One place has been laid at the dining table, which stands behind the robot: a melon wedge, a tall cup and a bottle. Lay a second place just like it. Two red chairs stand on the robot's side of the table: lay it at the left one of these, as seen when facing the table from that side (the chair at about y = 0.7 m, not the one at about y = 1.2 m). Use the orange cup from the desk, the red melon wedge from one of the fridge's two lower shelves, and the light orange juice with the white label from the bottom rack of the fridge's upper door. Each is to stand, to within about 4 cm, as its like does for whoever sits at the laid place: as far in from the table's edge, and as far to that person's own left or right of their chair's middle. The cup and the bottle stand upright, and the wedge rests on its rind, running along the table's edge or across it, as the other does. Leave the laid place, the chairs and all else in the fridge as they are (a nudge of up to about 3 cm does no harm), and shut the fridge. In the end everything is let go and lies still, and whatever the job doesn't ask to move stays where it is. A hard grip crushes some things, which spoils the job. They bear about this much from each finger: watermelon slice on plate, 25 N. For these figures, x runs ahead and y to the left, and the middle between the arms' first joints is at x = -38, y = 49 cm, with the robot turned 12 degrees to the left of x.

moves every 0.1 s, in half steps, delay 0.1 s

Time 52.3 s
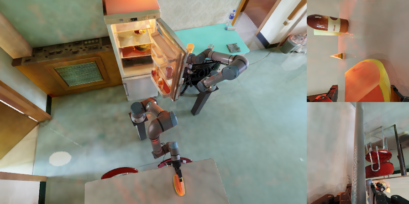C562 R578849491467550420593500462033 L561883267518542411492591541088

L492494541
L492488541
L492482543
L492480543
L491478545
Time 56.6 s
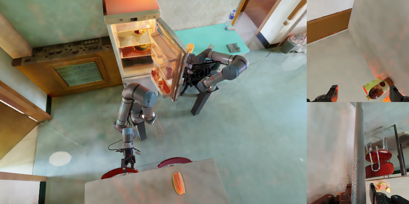C562 R578849491467550420593500462033 L457826278507531405546584530088

L351418589481518483500
L365422591481518485500
L387432586482516488500
L407442576486514490500
L429454563488510491500
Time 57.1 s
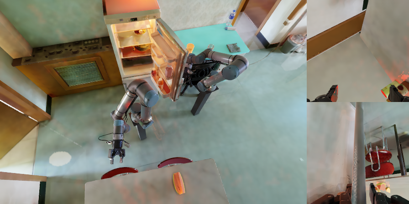C562 R578849491467550420593500462033 L436814291500521402555581518088

L450468545491508494500
L468480529495504497500
L484490517
L492494508
L497498505
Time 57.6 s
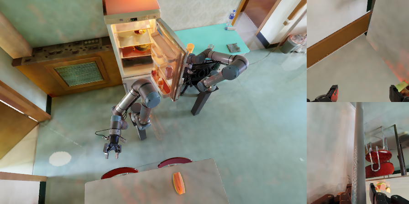C562 R578849491467550420593500462033 L428809297497517402558581512088

hold
hold
hold
L494502501500502498500
L476504505502510492500
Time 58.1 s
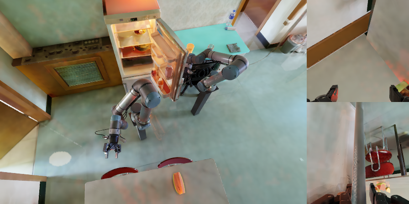C562 R578849491467550420593500462033 L428809298497517402558581512088

L450508511503520486500
L415516521506534477500
L380522535508548467500
L347528554510562457500
L321534578508576449500
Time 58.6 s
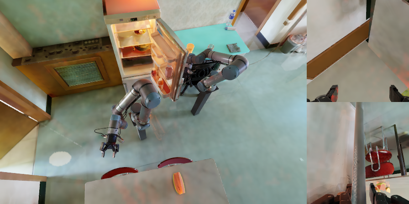C562 R578849491467550420593500462033 L419810300486520403566575506088

L298540605508590442500
L284544637503602437500
L333534614502582451500
L330538640498590450500
L332540669494600449500
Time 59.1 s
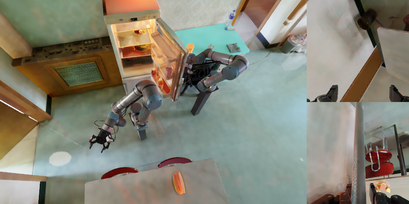C562 R578849491467550420593500462033 L390816315453532418581553475088

L324544710488616446500
L363536677490594456500
L370536705486604457500
L386534732481614460500
L415526689485592470500
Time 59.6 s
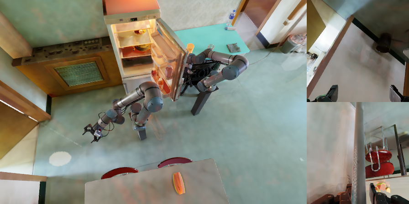C562 R578849491467550420593500462033 L367823342428545448568531433088

L424526722482604471500
L443524745479614474500
L459522778477628476500
L475514724481602483500
L497510734480608487500
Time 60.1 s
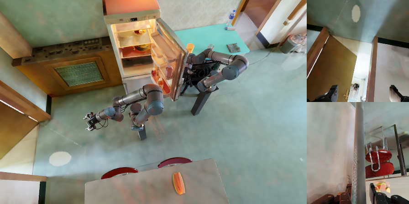C562 R578849491467550420593500462033 L355828381417556494517514402088

L519504737482610491500
L539498748483616496500
L557492750485620501500
L573486736488616505500
L583482711492608508500
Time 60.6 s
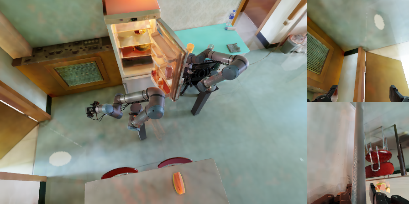C562 R578849491467550420593500462033 L358828413426560531466506406088

L585478683495596511500
L581478651498580510500
L568478617500564510500
L552482583500546508500
L533486551501530506500
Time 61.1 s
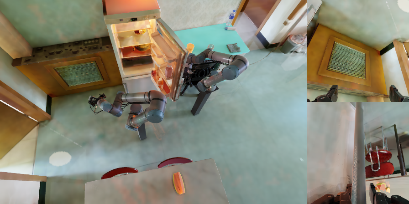C562 R578849491467550420593500462033 L370826440445558560427501432088

L520490529501516504500
L509494514500508502500
L504496507
hold
hold
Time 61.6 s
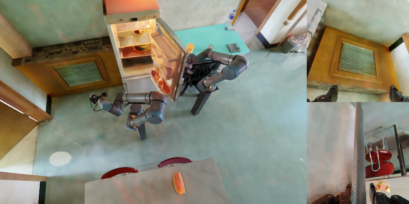C562 R578849491467550420593500462033 L373825445450557565420500440088

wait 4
L498500508500504500500
L501506531502512500500
L506514569502524500500
L515524617504540499500
L532536666504556499500
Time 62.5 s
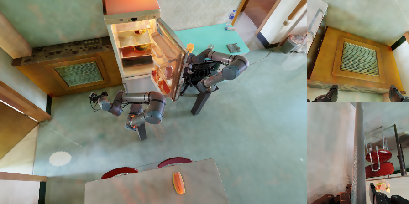C562 R578849491467550420593500462033 L373825449453557568418500443088

L556548709506572499500
L589560746506586499500
L580550698506570499500
L613558713506580499500
L654568722508588500500
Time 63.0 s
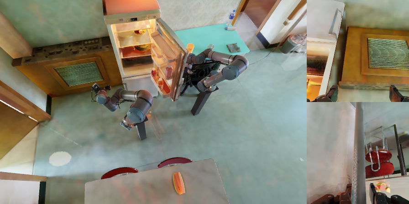C562 R578849491467550420593500462033 L381832478480555581403501476088

L632556676506572499500
L678568689509584498500
L725578686509594498500
L691566647507578498500
L737576642509588496500
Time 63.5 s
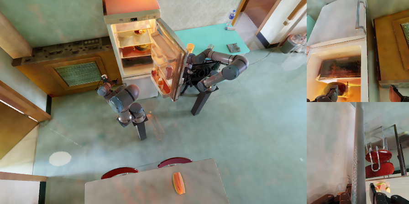C562 R578849491467550420593500462033 L405841508516551584402501518088

L681556595507564498500
L727568590507576496500
L771580572510588494500
L726566551508572494500
L758576530508582494500
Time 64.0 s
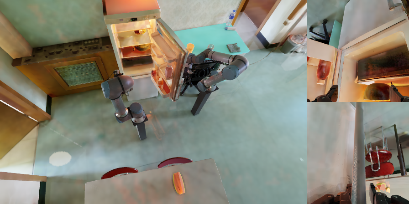C562 R578849491467550420593500462033 L438851525550547572417501556088

L774578500508586492500
L718564491506568493500
L730566469506572491500
L725566447506572491500
L723566430506572491500
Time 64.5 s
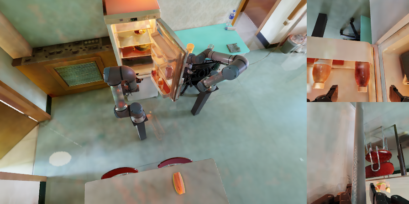C562 R578849491467550420593500462033 L475862527576543549446501584088

L707562420506568491500
L671554422504558493500
L627540434503544495500
L581526454501528496500
L546516470500516498500
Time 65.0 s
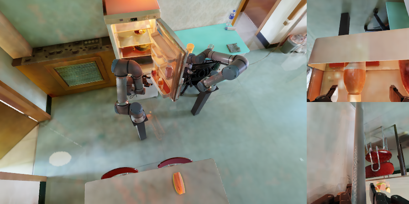C562 R578849491467550420593500462033 L503870517590538523476500597088

L523508483500508498500
L511506490
L503504495
L501502496
hold
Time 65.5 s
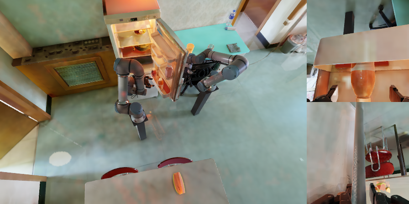C562 R578849491467550420593500462033 L507871514591537518481499598088

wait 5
L511506505
L521510507
L531516509
L538518513
L533514510
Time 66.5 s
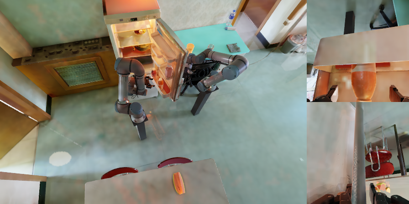C562 R578849491467550420593500462033 L509872515591537518481500598088

L535516510
L536516511
L538518513
L542520514
L532516512
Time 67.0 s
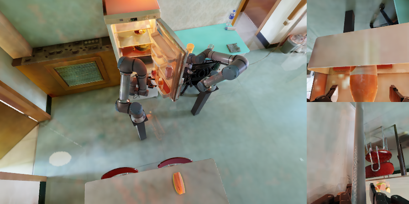C562 R578849491467550420593500462033 L514875516591537518481500598088

L535514510
L537510509
L543508510
L547508509
L549508510
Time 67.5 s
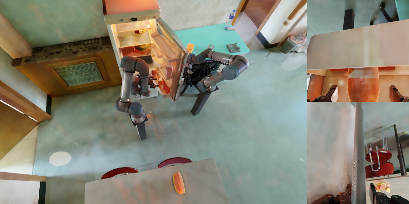C562 R578849491467550420593500462033 L520877518591537518481500598088

L549508510
L549508510
L547508509
L535506508500500500460
L523504506500500500460
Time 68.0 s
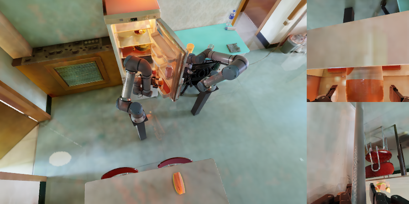C562 R578849491467550420593500462033 L527878519591537518481500598088

L514502503500500500460
L508500502
L504500501500500500460
L502500500500500500460
L500500500500500500460
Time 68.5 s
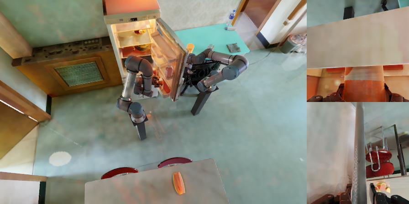C562 R578849491467550420593500462033 L529878519591537518481500598065

L500500500500500500460
L498466500
L498430500
L498396500
L498370500
L498360500
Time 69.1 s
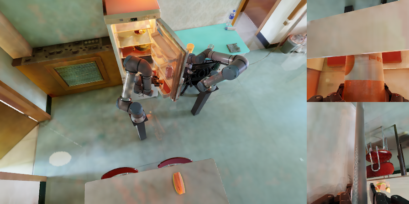C562 R578849491467550420593500462033 L529872520591538518481500598065

L498354500
L479362495
L457370490
L430386483
L409398478
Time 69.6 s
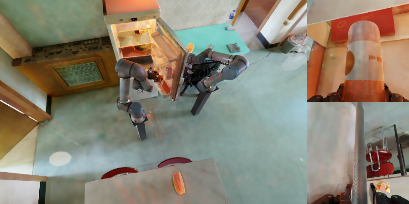C562 R578849491467550420593500462033 L528852520591538518481500598065

L422426481
L444452486
L467472490
L483486494
L491492496
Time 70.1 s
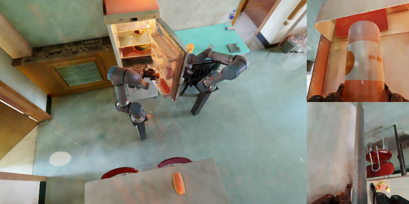C562 R578849491467550420593500462033 L518842518591538518481500598065

L495494497
L497496497
hold
hold
hold
